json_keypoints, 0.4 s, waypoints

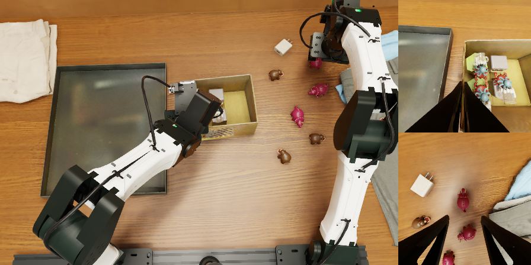R 534 -326 79, 27 -10 -96, -18 -98 6, 58. L 370 62 89, 65 5 -76, 6 -100 -1, 5. Camera 17 29 898, 34 0 -94, -2 -100 -1
{"right": {"points": [501.9, -313.9, 194.4, 540.9, -288.4, 77.3, 526.7, -364.6, 81.7]}, "left": {"points": [291.9, 56.2, 180.2, 370.7, 50.0, 89.1, 369.0, 75.0, 89.4]}}

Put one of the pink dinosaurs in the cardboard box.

{"right": {"points": [512.3, -319.2, 180.5, 550.3, -287.0, 64.5, 535.8, -363.9, 64.8]}, "left": {"points": [291.9, 56.2, 180.2, 370.5, 52.5, 89.1, 369.2, 72.5, 89.3]}}
